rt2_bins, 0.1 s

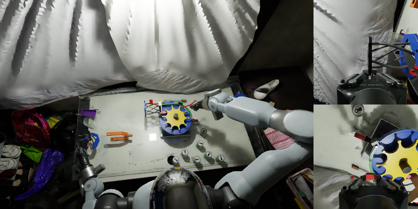R 515 -209 211, 39 24 -89, -44 90 5, 22. L 365 490 177, 91 41 -6, 2 -18 -98, 7. Camera 14 46 1230, 46 -3 -89, -8 -100 0

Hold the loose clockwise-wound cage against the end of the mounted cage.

0 128 128 128 128 128 128 255 130 127 139 119 121 118 255
